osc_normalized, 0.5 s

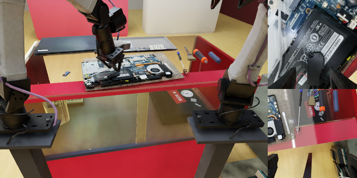R 277 -357 302, 47 -1 -88, -2 -100 0, 90. L 285 44 59, 22 -19 -96, -67 -74 -1, 42. Camera -414 3 417, 83 -5 -55, -5 -100 2

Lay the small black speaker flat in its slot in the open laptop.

[0.000, 0.000, 0.000, 0.000, 0.000, 0.000, -1.00, 0.002, -0.001, -0.052, 0.000, -0.002, 0.008, 0.04]
